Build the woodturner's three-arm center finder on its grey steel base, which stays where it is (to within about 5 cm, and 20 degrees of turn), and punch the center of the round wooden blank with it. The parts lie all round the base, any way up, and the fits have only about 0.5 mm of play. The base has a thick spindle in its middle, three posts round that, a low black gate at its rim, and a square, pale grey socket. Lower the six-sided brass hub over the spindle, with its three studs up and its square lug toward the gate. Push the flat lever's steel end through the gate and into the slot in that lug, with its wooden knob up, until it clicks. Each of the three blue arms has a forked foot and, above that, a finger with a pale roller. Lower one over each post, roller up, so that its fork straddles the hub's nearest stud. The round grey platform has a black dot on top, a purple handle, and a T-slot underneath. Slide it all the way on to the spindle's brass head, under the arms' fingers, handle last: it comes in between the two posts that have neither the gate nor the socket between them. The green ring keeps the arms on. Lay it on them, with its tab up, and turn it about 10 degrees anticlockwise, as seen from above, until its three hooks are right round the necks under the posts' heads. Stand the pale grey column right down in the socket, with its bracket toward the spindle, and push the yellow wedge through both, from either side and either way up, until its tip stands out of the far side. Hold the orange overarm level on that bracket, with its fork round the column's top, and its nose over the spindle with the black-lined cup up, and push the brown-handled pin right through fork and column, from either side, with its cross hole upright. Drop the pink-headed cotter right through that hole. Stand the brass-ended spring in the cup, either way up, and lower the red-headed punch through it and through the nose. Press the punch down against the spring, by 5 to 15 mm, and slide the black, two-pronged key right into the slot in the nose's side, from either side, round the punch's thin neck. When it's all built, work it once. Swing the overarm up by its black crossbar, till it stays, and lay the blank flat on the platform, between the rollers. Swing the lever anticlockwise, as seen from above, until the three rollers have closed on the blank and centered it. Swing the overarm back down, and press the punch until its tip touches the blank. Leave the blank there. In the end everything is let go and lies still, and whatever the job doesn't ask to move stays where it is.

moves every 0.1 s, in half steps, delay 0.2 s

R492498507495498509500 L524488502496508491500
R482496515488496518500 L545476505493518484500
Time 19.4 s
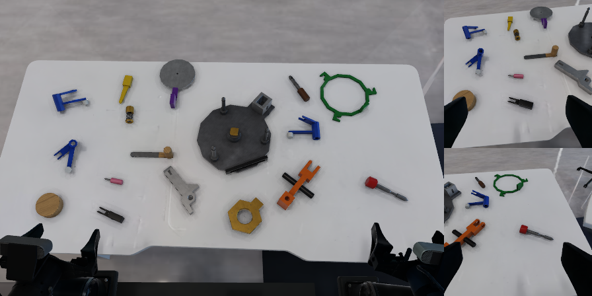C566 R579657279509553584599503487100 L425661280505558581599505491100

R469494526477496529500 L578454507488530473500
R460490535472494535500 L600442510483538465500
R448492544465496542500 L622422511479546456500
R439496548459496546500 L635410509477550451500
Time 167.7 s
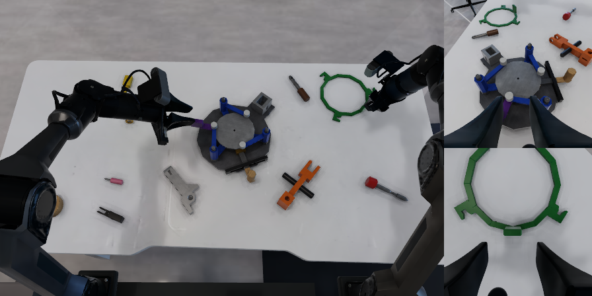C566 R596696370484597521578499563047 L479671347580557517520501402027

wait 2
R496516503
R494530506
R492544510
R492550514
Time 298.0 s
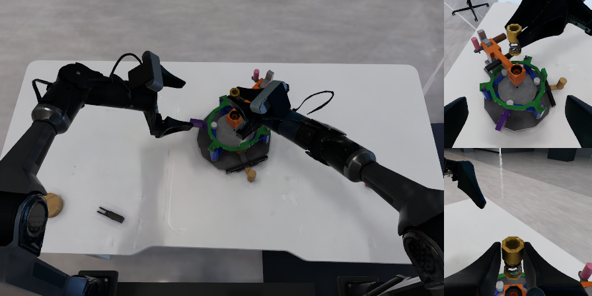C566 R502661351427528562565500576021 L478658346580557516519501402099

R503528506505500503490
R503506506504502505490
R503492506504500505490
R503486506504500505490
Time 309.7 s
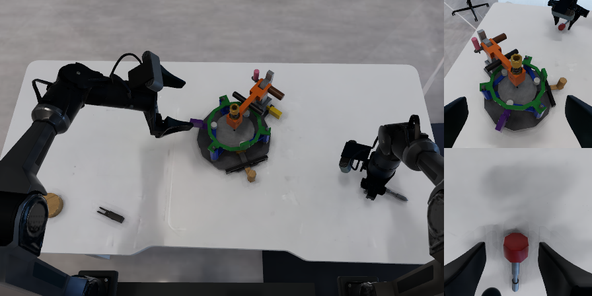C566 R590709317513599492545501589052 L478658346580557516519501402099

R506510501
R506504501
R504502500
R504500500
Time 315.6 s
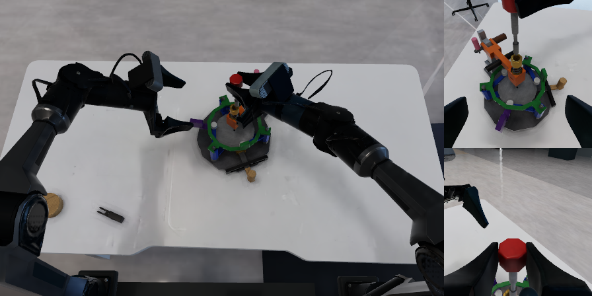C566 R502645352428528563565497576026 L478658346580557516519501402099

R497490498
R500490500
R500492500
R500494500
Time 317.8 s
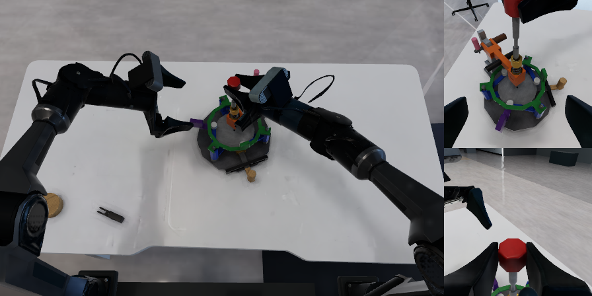C566 R501646351426525563564497576026 L478658346580557516519501402099

R501540503
R501540503
R503540502
R503540502
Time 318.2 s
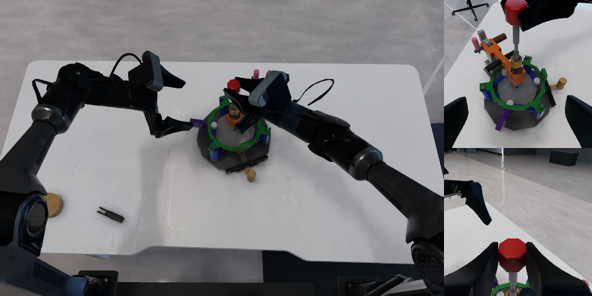C566 R501649351426525563564497576026 L478658346580557516519501402099

R503538502
R503540502
R503540502
R503538502
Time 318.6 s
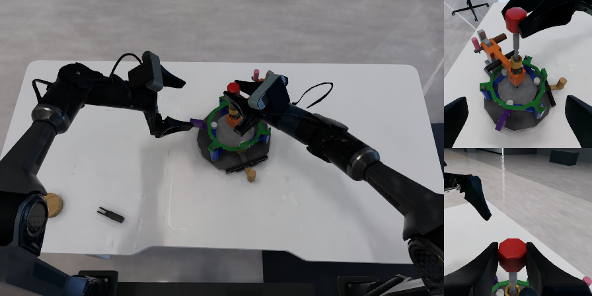C566 R501652351426525563564497577026 L478658346580557516519501402099

R503538502497500498500
R503540502
R503538502
R503540502
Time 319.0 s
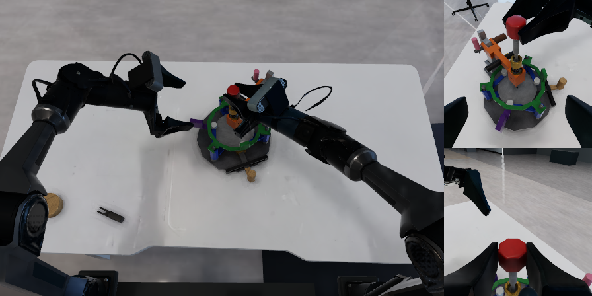C566 R501654351426525563564496577026 L478658346580557516519501402099

R503540502
R504538500
R504538500
R504538500
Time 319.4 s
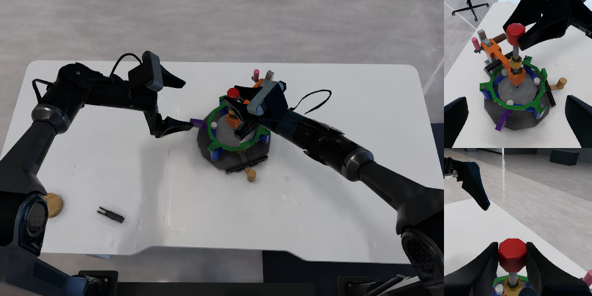C566 R501657351426525563564496577026 L478658346580557516519501402099

R503538502
R504538500
R504538500
R503536499
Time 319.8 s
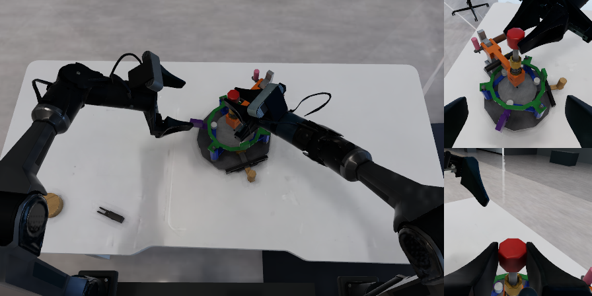C566 R501659351426525563564496577026 L478658346580557516519501402099

R503536499
R504540500
R504544500494500499500
R504548500492500498500
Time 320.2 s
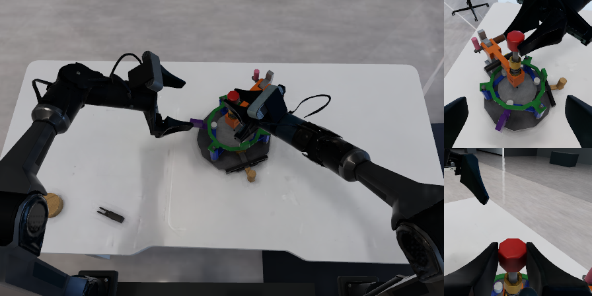C566 R501660351426523563564496577026 L478658346580557516519501402099

R505550498493502496500
R504546497493502496500
R503536499
R501532498
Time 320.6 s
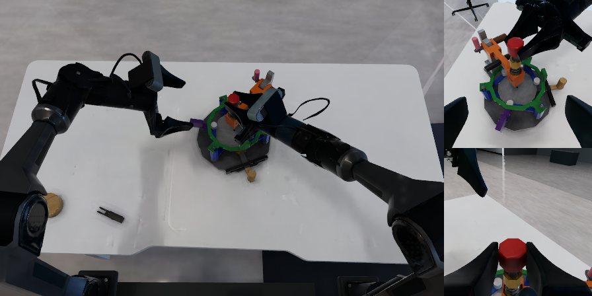C566 R501664352426524563564497576026 L478658346580557516519501402099

R502530497
R502526497
R502526497
R502526497
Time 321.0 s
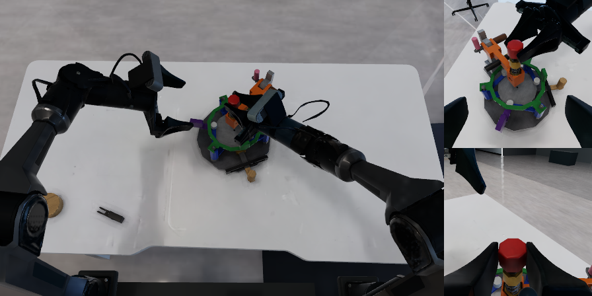C566 R501664352426524563565497576026 L478658346580557516519501402099

R502526497
R502520497
R501512498
R501506498
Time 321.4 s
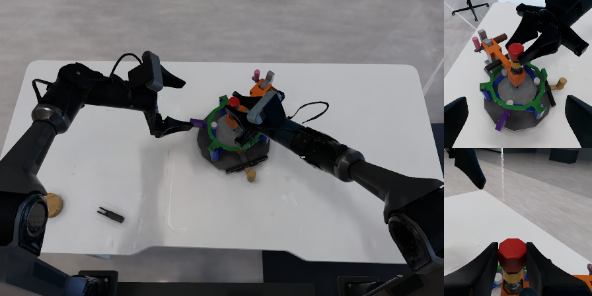C566 R501667352427526563564497576026 L478658346580557516519501402099

R501506498
R501504498
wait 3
R500500500500500500516
R500498500500500500516
R500498500500500500509
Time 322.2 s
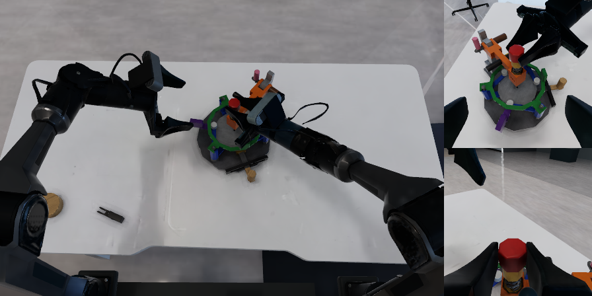C566 R502667351427526563564497576032 L478658346580557516519501402099

hold
R510494494
R519490486
R541482468
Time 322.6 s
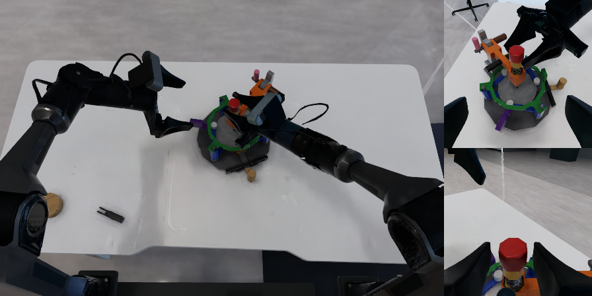C566 R502668351427526563565498576041 L478658346580557516519501402099

R558468454
R553432442513500505500
R540402436521500507500
R522368428532498513500
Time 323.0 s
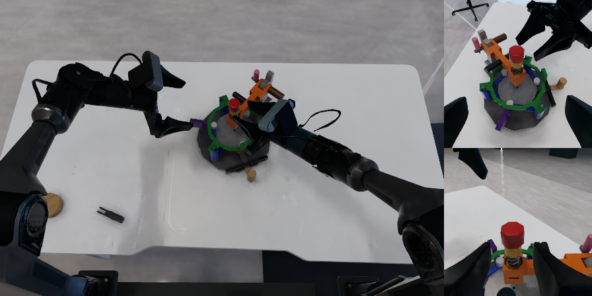C566 R509665344427527563565498576041 L478658346580557516519501402099

R512352424537498516500
R492348420538498519500
R476350420536498522500
R442380431523496520500
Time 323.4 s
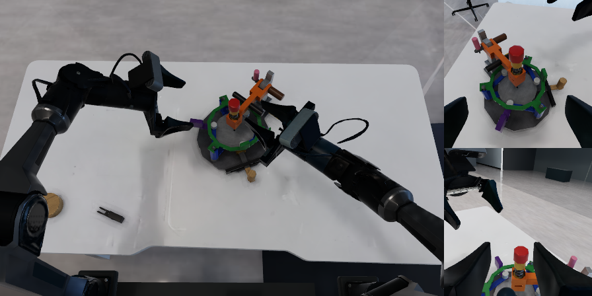C566 R511643332424508565564490576041 L478658346580557516519501402099

R414412445511494517500
R384454454497490510500
R366486457486488504500
R360528456478488495500
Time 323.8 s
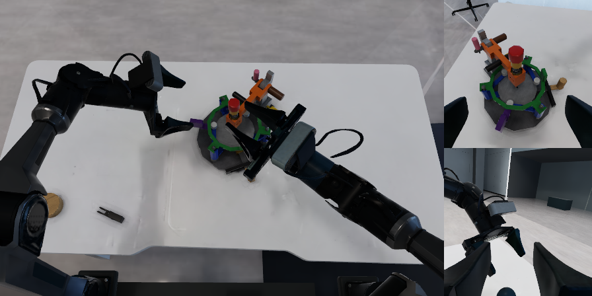C566 R498625321421492561561490579041 L478658346580557516519501402099

R358552451477486487500
R365570446477486483500
R372580442478484481500
R382596441480486478500
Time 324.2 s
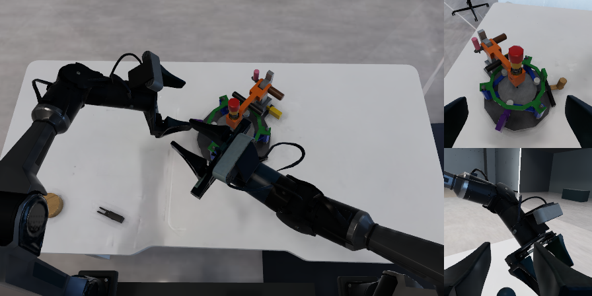C566 R474633313416503554554499584041 L478658346580557516519501402099

R390606443482486474500
R402620450483488472500
R411628458486488472500
R422636463488490473500
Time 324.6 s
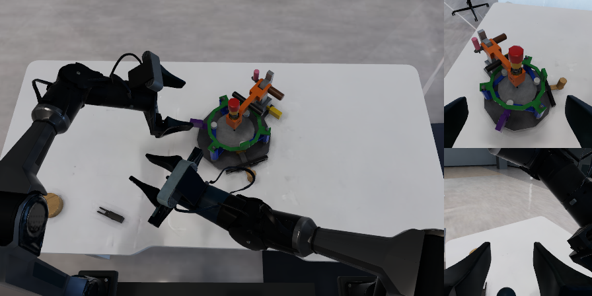C566 R455651303413520546547502588041 L478658346580557516519501402099

R430642466489492471500
R442638468490492474500
R451634468491492475500
R462618470492492477500
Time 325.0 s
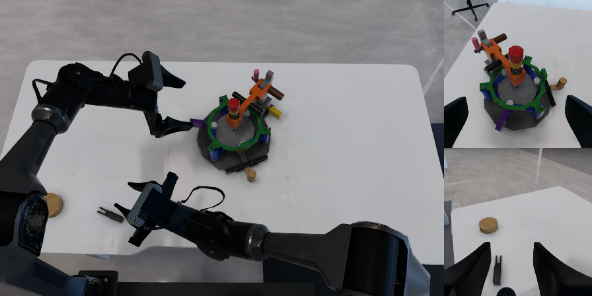C566 R444676298416537540544501590041 L478658346580557516519501402099

R466606470495494481500
R470586479496496486500
R472572489498496492500
R476550498
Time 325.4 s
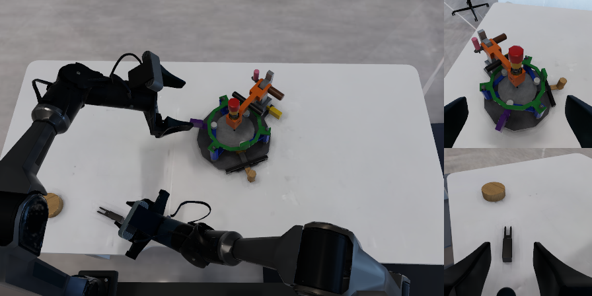C566 R439696294421549536542500591041 L478658346580557516519501402099

R478534502
R483512502
R487496502
R490488501
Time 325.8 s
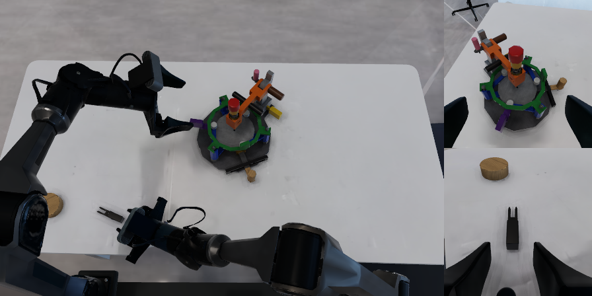C566 R437706293422552535541500591041 L478658346580557516519501402099

R490486501
R491486500
R491486500
R493490501
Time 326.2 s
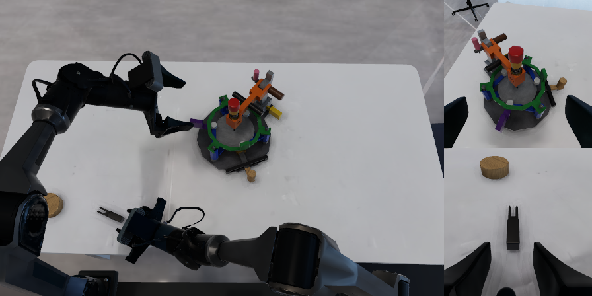C566 R437705293422551535541500591041 L478658346580557516519501402099

R496492500
R497496501
hold
hold
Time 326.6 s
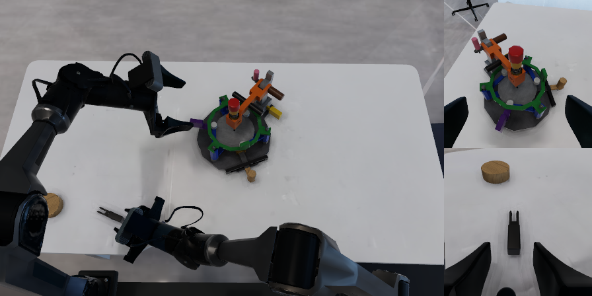C566 R436704294421550535540500591041 L478658346580557516519501402099

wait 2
R493506505
R485512510
R480518512
R477524512
R480524512
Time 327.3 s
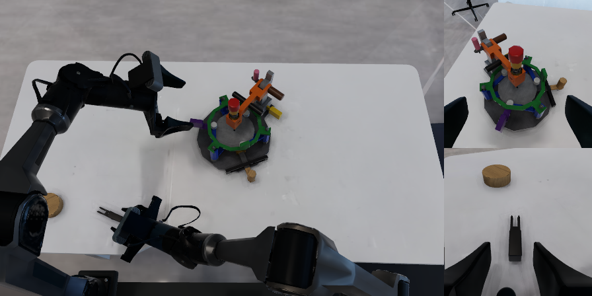C566 R433704294420548535540500592041 L478658346580557516519501402099

R484524512
R490522510
R492520510498502495500
R498518508498502495500
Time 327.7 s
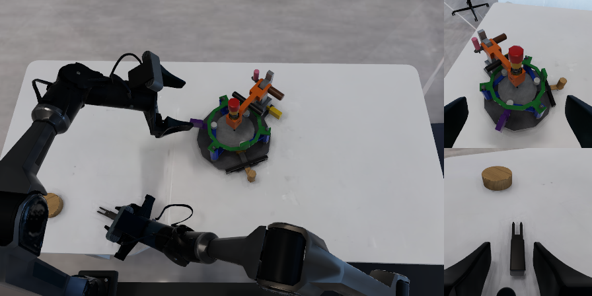C566 R429706295419548535539499592041 L478658346580557516519501402099

R501516507497502494500
R503516504496502495500
R505514503
R505514503
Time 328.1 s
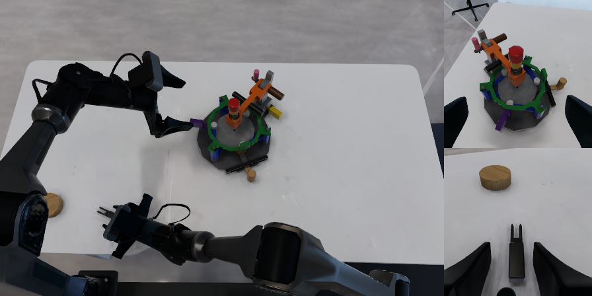C566 R427707296420548535540499592041 L478658346580557516519501402099

R505512503
R505512503
R505510503
R503506502
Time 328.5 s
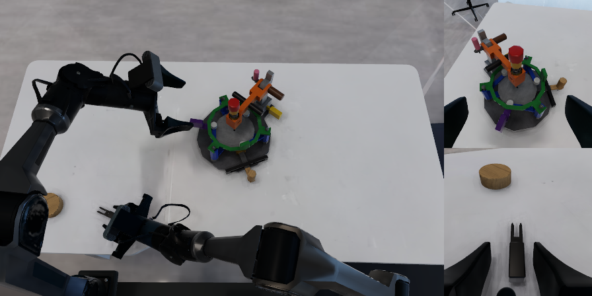C566 R428708296420549535540499592041 L478658346580557516519501402099

hold
hold
hold
R500500500500498500460
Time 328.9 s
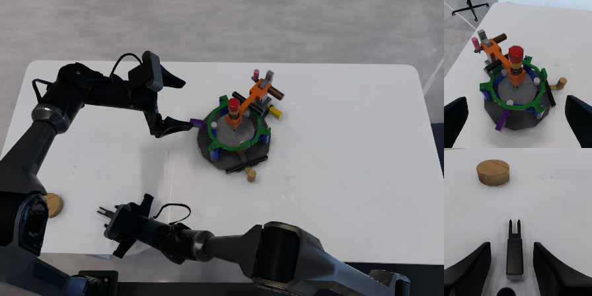C566 R428709297421550535540500591041 L478658346580557516519501402099

R500500500500498500460
R500500500500500500474
R500500500500500500486
R499500497500500500486
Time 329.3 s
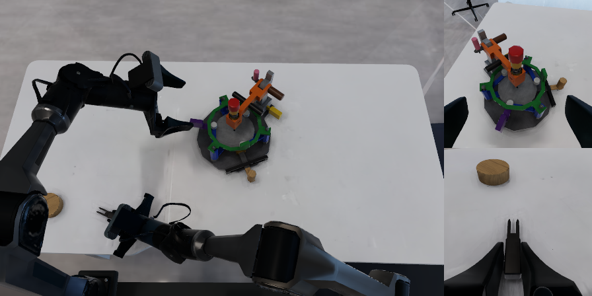C566 R428709297421550535540499592015 L478658346580557516519501402099

R499500497500500500486
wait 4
R500476500
R499452502
R504414505503500504490
R504376509503500511490
R515344515507502520490
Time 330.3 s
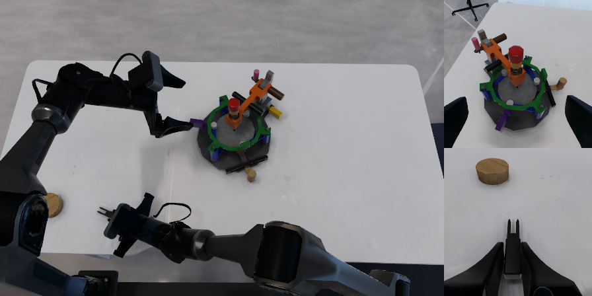C566 R429705297422552535540499592015 L478658346580557516519501402099

R528332520508504523490
R542330523510504524490
R551328524510504524490
R560332520510506526490
